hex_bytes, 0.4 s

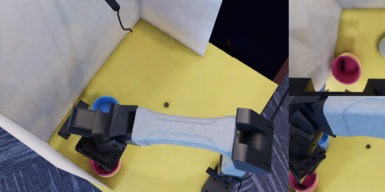R -84 923 100, -33 93 -18, 41 31 86, 31. Camera 1045, 0 96 29, 100 0 0

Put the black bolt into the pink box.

7A288383A7CB76B82F966
